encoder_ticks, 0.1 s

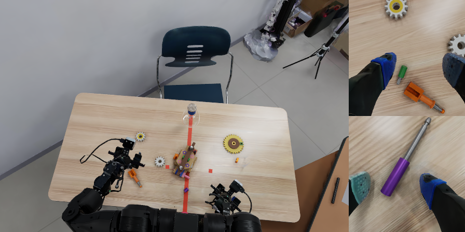R joints -22 -2 0 89 16 -35 -29, 188 -203 11, 41 -32 -86, -61 -79 1, 51. L joints -2 -68 29 99 -63 3 27, 308 254 153, 62 -18 -77, -28 -96 0, 49. Camera -28 50 1249, 44 3 -90, 9 -100 1
1796,2027,2046,3060,2225,1653,1724,51,2022,1273,2375,3172,1326,2085,2359,49

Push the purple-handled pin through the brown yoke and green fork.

1797,2026,2047,3057,2225,1655,1725,8,2022,1273,2375,3172,1326,2085,2359,50
